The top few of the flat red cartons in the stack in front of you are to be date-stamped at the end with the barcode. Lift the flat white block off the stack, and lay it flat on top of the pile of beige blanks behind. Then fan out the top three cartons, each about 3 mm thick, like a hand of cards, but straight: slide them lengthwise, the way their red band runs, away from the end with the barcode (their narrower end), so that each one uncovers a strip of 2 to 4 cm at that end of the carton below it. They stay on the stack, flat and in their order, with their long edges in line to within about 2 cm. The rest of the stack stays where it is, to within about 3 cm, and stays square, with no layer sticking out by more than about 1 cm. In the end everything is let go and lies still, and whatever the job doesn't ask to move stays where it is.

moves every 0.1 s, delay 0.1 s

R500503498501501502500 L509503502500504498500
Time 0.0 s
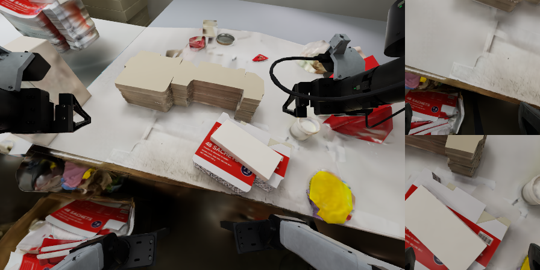C559 R570563309498588548600499506098 L432564296496588547600500507098

R499507495502501504500 L518507505501507496500
R498512491504503507500 L534514509502514491500
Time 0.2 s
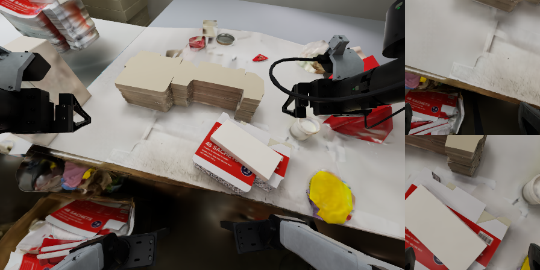C559 R570566309498588547600500505098 L433565296498589546600500506098

R496511488507504510500 L547518513503520487500
R495510488509504512500 L556516515505523485500
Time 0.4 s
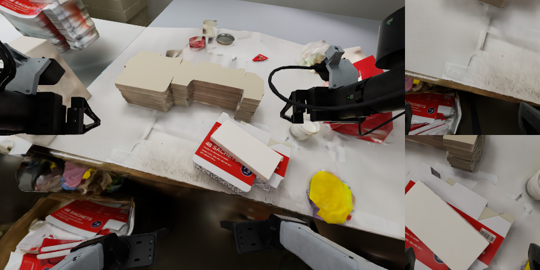C559 R570569306496588547600503503098 L439570298506590544600494498098

R494509490510504513500 L559513516507524484500
R494510492511504514500 L560511516508525484500
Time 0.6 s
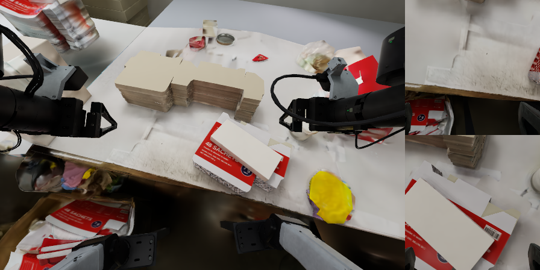C559 R570572303493586550600509500098 L448574300518589543598487486098

R493511492511504514500 L560511516508525483500
R492510492511503514500 L560510517508525482500
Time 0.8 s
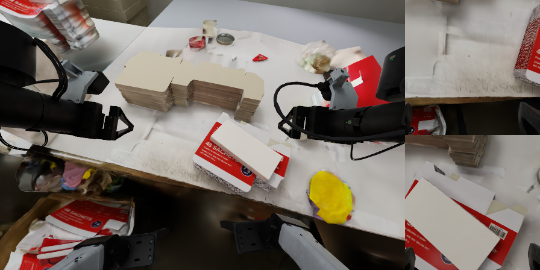C559 R570576300489584553599515496098 L456577302529586542595481474098

R492509493511503514500 L561512518508525482500
R492509493511503514500 L561514519507525482500
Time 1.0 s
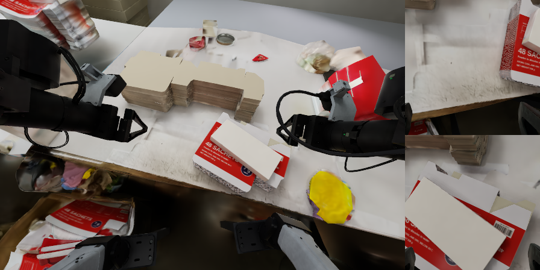C559 R569579298486581556598521494098 L465580304540582540589474463098

R492510493510503514500 L561515518506525482500
R491510492510502514500 L560513518506526481500
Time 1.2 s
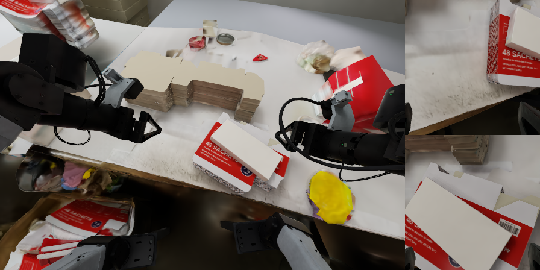C559 R569582296483578559596528492098 L474584306551579535582468453098

R491510492511502514500 L560512517507526481500
R491510491511502514500 L561512516507526480500
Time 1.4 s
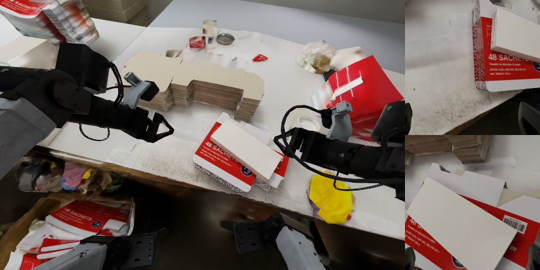C559 R569585294480575563593534489098 L482587309561574529573462443098

R491510491511502513500 L561512514507526480500
R491509491510501513500 L561511513507526480500
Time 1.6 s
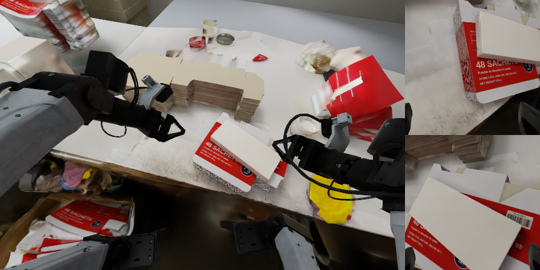C559 R569589291478571566590541487098 L491591312569569522562458434098

R491510491510500513500 L560511513506526480500
R490510490511500513500 L559510512506526480500
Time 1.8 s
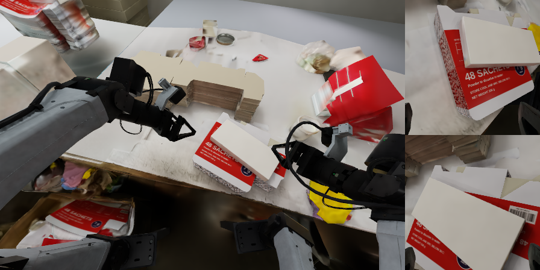C559 R568591289476567570587546485098 L500596314576563513551454427098

R489512489511499513500 L559506513507527479500
R488509490510498512500 L554500513508524480500
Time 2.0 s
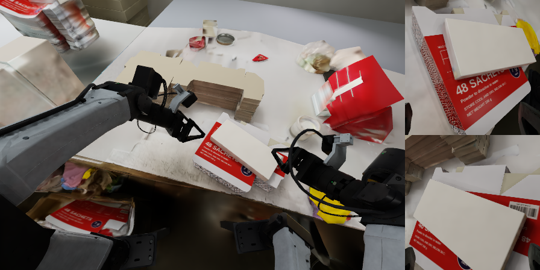C559 R569595288475563573584552484098 L508601316582557504538450422098

R487507490509497511500 L549496510508522481500
R486503492508496509500 L537494505506518484500
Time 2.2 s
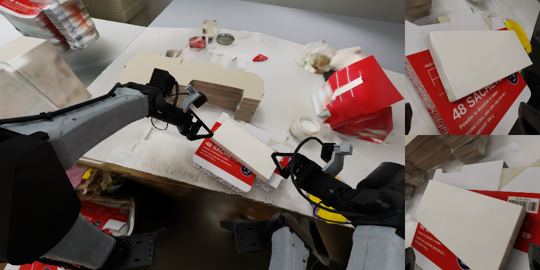C559 R569597286473560576581557484098 L516603318586551496526450418098

R486501494507496507500 L528492503505515486500
R487497496506495505500 L517491500503510489500
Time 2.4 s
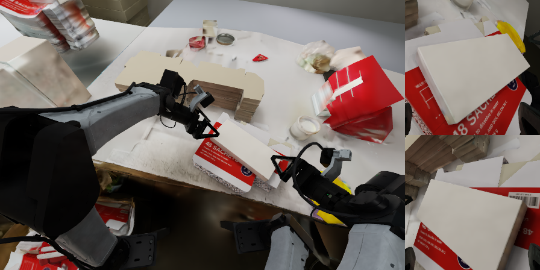C559 R568598285472557577579559485098 L521603320588547491518451415098

R489496498505496504500 L510491497502507492500
R490495499504497503500 L507491496501505494500
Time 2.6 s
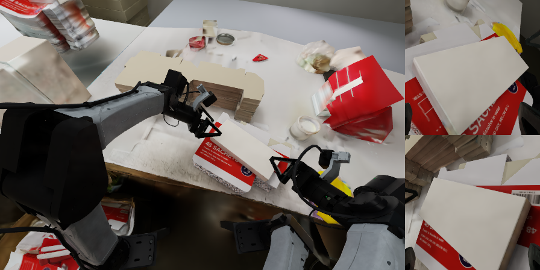C559 R568598285471556578579560487098 L522603320589545490515452414098

R491496499503497503500 L506492496500504495500
R492496499503498503500 L506492496500503495500
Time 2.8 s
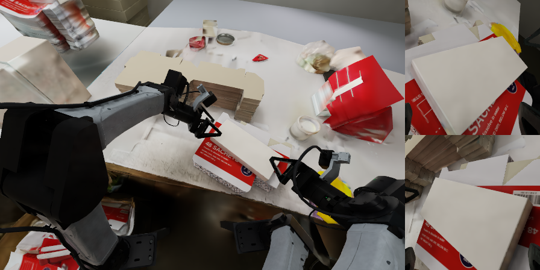C559 R567598285470556578579560487098 L522603320589545490514452413098

R492496499503498503500 L505493496499503495500
R493497499502498503500 L504494497500503496500
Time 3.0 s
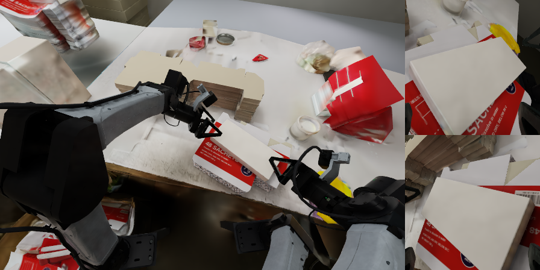C559 R566598285469554578579561489098 L522602320590543489512452413098

R496498499 L503496499500502497500
R498499500 L502498499
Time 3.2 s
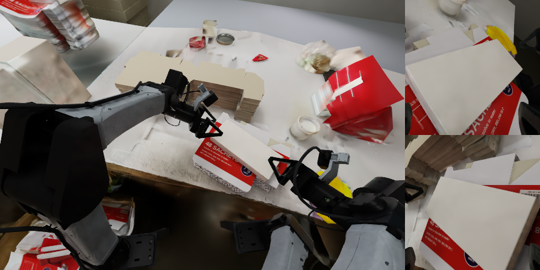C559 R565597284467553578578562491098 L523601319590541488510452413098

hold
hold
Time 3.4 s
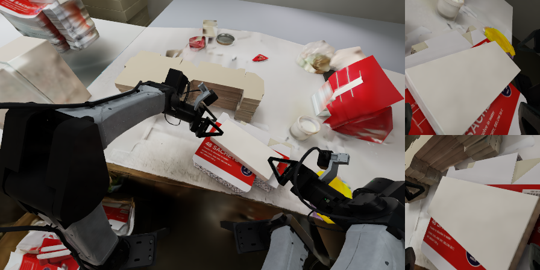C559 R565597284467553578578562491098 L523600319591540487509452413098

L499502500
L499502500
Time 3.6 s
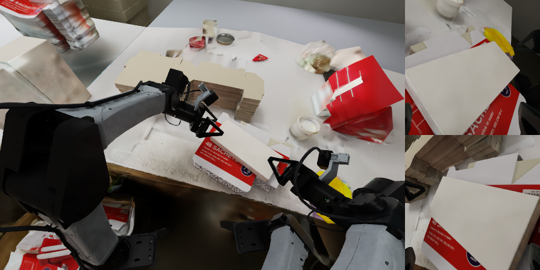C559 R565597284467553578577563491098 L523600319591540487509452413098

L499502500
L499502500
L499502500
L499502500
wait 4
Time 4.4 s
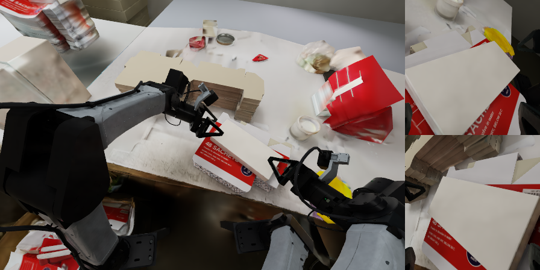C559 R565597284467553578577563491098 L523600319591540487509452413098

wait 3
R499510502 L503510499499499501500
R497520504 L507519497
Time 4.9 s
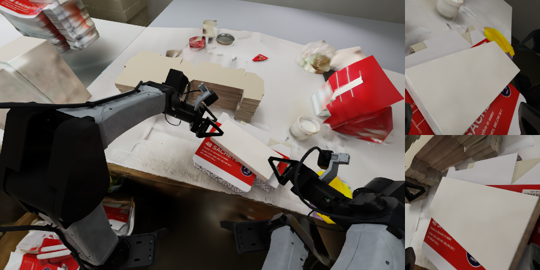C559 R566598285467552579577563490098 L523601319591540487509452413098

R495527505500499499500 L508526497499498501500
R497526506 L509526498
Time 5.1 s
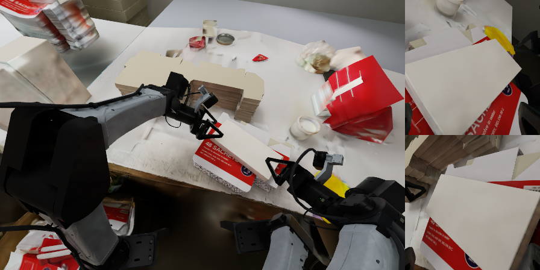C559 R563603285464552578576564492098 L524605317590540486509450414098

R502518506501501497500 L507519501
R505512505501502496500 L505511504503498500500
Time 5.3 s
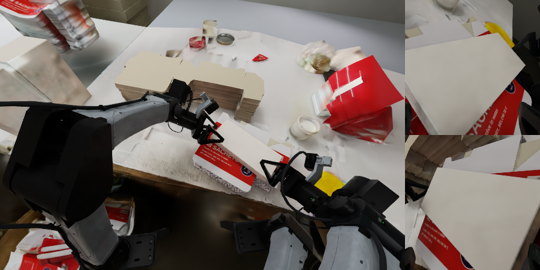C559 R562607285464552577576565492098 L525609316590540486510449415098

R506505504501502496500 L503505505503498500500
R504503503500501496500 L503502504
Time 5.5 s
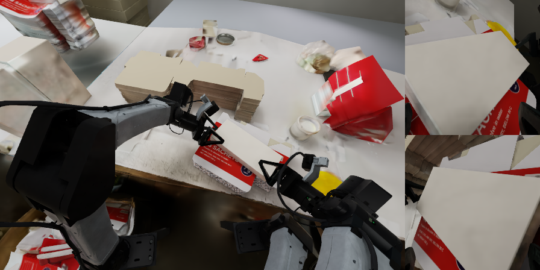C559 R563608286465552578576564491098 L525610317591540487510450414098

R503502501500500497500 L502501503
R502502500 L502501502
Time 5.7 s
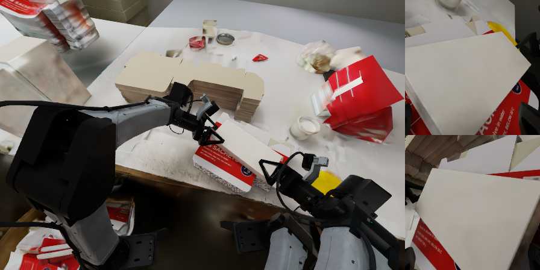C559 R563607286465552578577564492098 L526610317591540488510451414098

R502502500 L502502501
R502502500 L501502501
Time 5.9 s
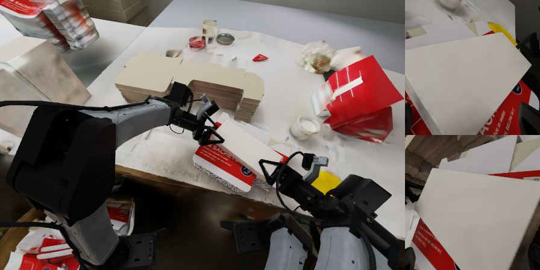C559 R563607286465552578577564492098 L526610317591540488510451413098

R502502500
R501501500
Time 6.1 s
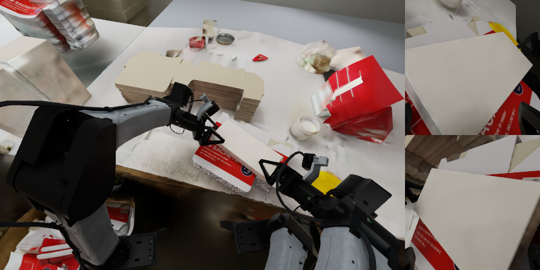C559 R563608287466552578577563491098 L526611317591541488511451413098

hold
hold
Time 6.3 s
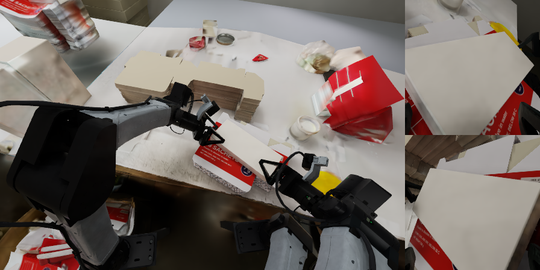C559 R564608286466553578577563491098 L526611318591541489511451413098

hold
hold
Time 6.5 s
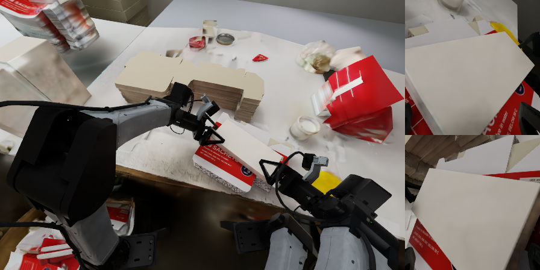C559 R564608286467553578578562491098 L526611318591541489511451413098

R494499504 L506499495
R488498509 L511498490
R484494508502498503500 L516494480497504498500
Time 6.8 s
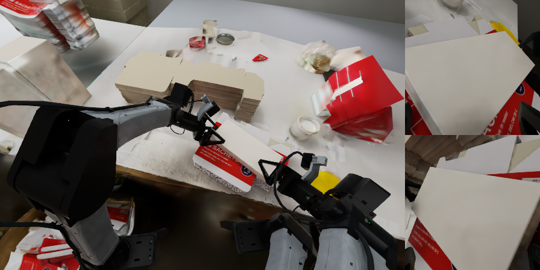C559 R562608287466554577580559493098 L527612316590541488511451414098

R484488506504497509500 L519486473495508494500
R479481504508492514500 L524480461492513491500
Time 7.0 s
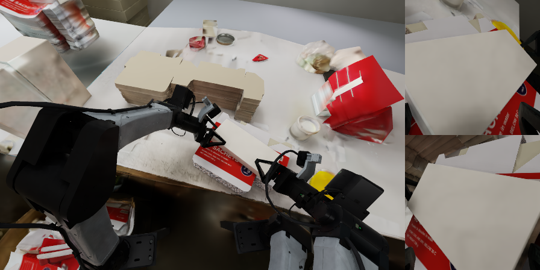C559 R562608288469555577581558491098 L527612317590542490513451414098

R472476503511487516500 L528475450490517488500
R472467505515485513500 L529464452494519485500
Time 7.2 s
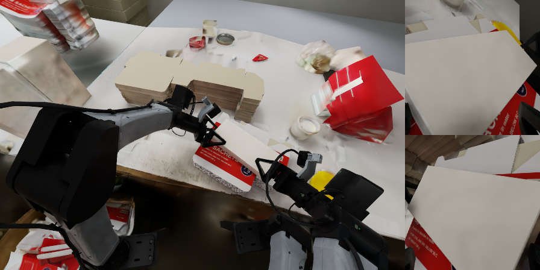C559 R562608288469555577580559490098 L527612317590541490513451414098

R473459507518484511500 L530452454497520483500
R472447506518483510500 L530440454497520483500
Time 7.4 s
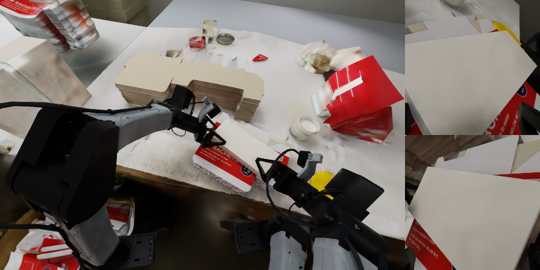C559 R562608288469555578580560490098 L527612317590541490513451414098

R472436505518483510500 L530429453497520483500
R471423505517483510500 L530414453497520483500
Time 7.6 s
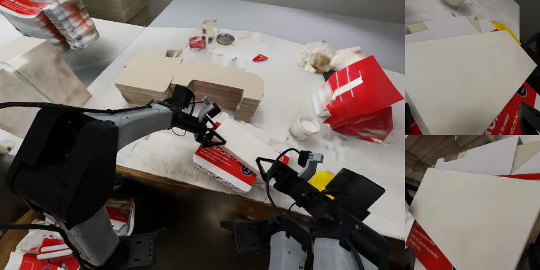C559 R562606288469555578580560490099 L527611317590542490514450415098

R471417504517483510500 L529403453498520482500
R470431503516483510500 L528411452499520481500
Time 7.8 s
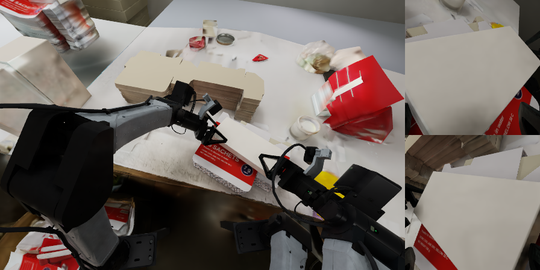C559 R562597289469554579580559491099 L528605318590542490514449415098

R470449502515483511500 L528426450499521481500
R469464500514483512500 L526442449497521482500
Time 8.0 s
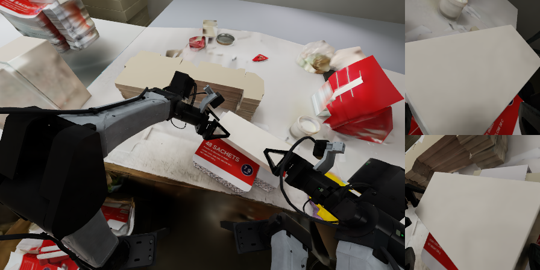C559 R562593289470553580581558492099 L528600318590542491514451414098

R469468500513483513500 L527447450497521482500
R470466501514483512500 L528445451498521481500
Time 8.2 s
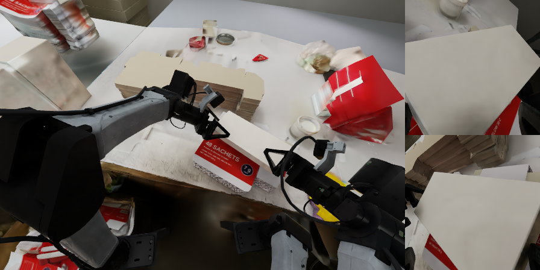C559 R562593289469554579581559491099 L527601317590543490515449415098

R471465502515483511500 L529444452499521480500
R471465502515483511500 L529444452499521480500
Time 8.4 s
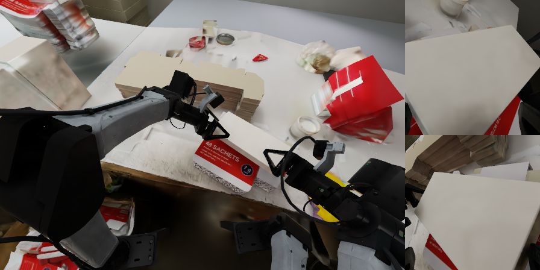C559 R562594289469554579580559491099 L527601317589544490516449415098

R471465503515483511500 L529443452499522480500
R470458511516483509500 L523438457500519480500
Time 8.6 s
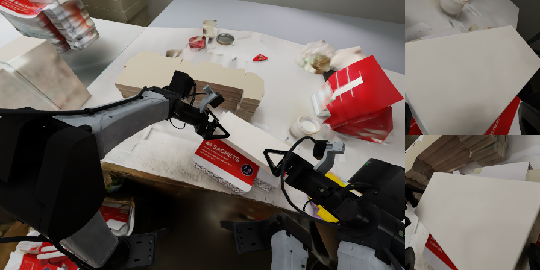C559 R562594289469554578580559491099 L527601317589544490516449416098

R469451519517482507500 L517432463501516481500
R463441528519479506500 L509425469501513480500
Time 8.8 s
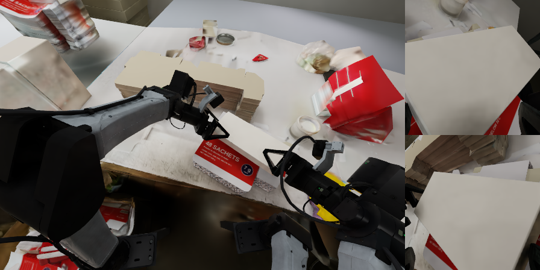C559 R561594290468555577581559492099 L526601318589545492518449416098

R458432535522477506500 L504417472502512480500
R453425542524475506500 L499410477503510480500
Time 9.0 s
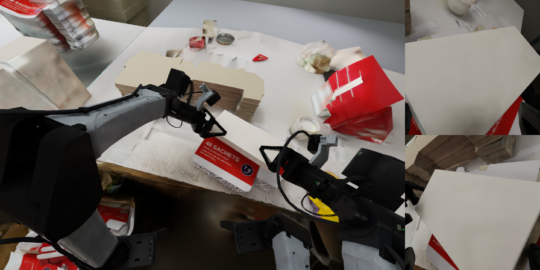C559 R557591293464556575581559496099 L522599321589545496522448417098

R449420547525474506500 L497407480504509480500
R444419552525472506500 L494410483504507480500
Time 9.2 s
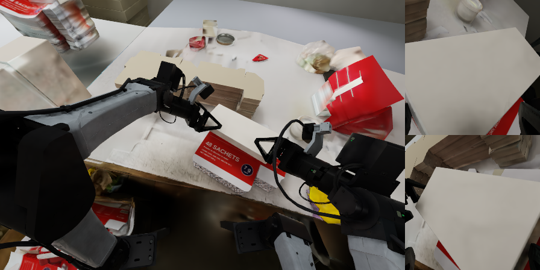C559 R553587299459555573581559502099 L517595325589546502528449419098

R439420555526470507500 L493414487505506480500
R433424555527469507500 L492421491506506481500
